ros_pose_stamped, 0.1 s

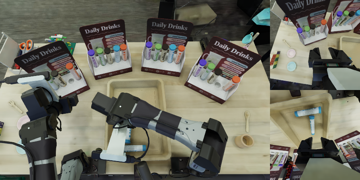R 178 64 133, 13 8 -99, 10 99 9, 42. L 268 318 185, 70 10 -71, 14 -99 -1, 49. Camera -13 3 844, 43 1 -90, 0 -100 -2
right_pose: {position: {x: 0.1778, y: 0.0641, z: 0.1330}, orientation: {x: 0.052, y: 0.996, z: 0.042, w: 0.063}}
right_gripper: {position: 0.0424}
left_pose: {position: {x: 0.2684, y: 0.3184, z: 0.1855}, orientation: {x: -0.922, y: -0.065, z: -0.379, w: 0.030}}
left_gripper: {position: 0.0495}

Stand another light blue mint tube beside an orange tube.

right_pose: {position: {x: 0.1638, y: 0.0492, z: 0.1151}, orientation: {x: 0.032, y: 0.998, z: -0.003, w: 0.049}}
right_gripper: {position: 0.0436}
left_pose: {position: {x: 0.2682, y: 0.3182, z: 0.1852}, orientation: {x: -0.923, y: -0.064, z: -0.379, w: 0.029}}
left_gripper: {position: 0.0503}
